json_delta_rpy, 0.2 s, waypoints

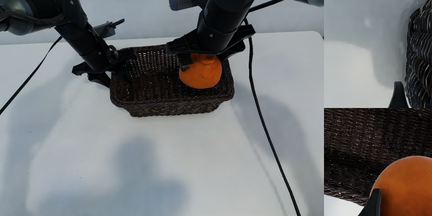R 364 -66 175, 21 10 -97, 29 -96 -4, 76. L 396 130 78, -1 -30 -95, 3 -95 30, 49. Camera 58 8 506, 51 2 -86, -1 -100 -3

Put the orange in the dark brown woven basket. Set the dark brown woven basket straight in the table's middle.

{"right": {"position": {"x": 27.8, "y": 42.9, "z": -41.0}, "rotation": {"roll": -1.0, "pitch": 1.5, "yaw": -0.2}, "grip": 0.36}, "left": {"position": {"x": -0.8, "y": 14.3, "z": 41.9}, "rotation": {"roll": 1.2, "pitch": 0.6, "yaw": 0.1}, "grip": 0.50}}
